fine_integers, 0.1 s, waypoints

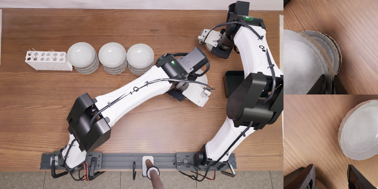R 454 -335 116, 24 -15 -96, 87 -40 28, 37. L 264 -176 141, 3 -41 -91, -80 54 -27, 10. Camera 59 -4 785, 28 -1 -96, 1 -100 1
45417,-33474,11606,24221,15516,1754,3687,26363,-17587,14118,13054,-26091,5835,1048

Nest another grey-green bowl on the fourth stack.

46652,-34042,11126,24052,15929,2259,3770,27241,-18438,14499,12647,-26170,6171,0
